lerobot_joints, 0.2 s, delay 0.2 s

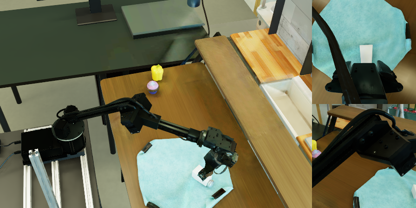R joints -32 57 -49 9 98 -153, 383 -218 81, -18 28 -94, 87 49 -2, 56. Camera 76 -806 1030, 17 68 -72, 97 -24 0
{"j1.pos": -32.2, "j2.pos": 57.5, "j3.pos": -49.4, "j4.pos": 8.9, "j5.pos": 98.4, "j6.pos": -152.7, "grip.pos": 99}

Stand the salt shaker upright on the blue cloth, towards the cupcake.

{"j1.pos": -31.9, "j2.pos": 57.8, "j3.pos": -47.2, "j4.pos": 9.4, "j5.pos": 95.5, "j6.pos": -153.0, "grip.pos": 100}
